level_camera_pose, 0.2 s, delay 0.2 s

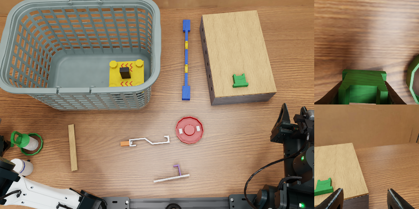R 332 670 224, 18 17 97, 98 1 -19, 44. L -550 864 174, 4 97 24, 100 -4 0, 36. Camera 895, -3 94 34, 100 4 0
R583667306518517597598501481044 L363716294504597524600496500036

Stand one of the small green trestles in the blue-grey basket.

R583667306518517597598500481045 L364686297497594533600503500000
